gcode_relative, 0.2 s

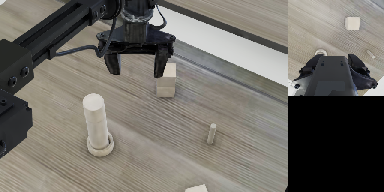R 365 26 135, -2 0 -100, 50 -87 -1, 47. Camera 30 -197 592, 51 32 -80, 54 -84 0

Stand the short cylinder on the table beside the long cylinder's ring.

G91 G1 X-38.5 Y6.6 Z8.5 A0.0 B-0.6 C0.0 S48.2
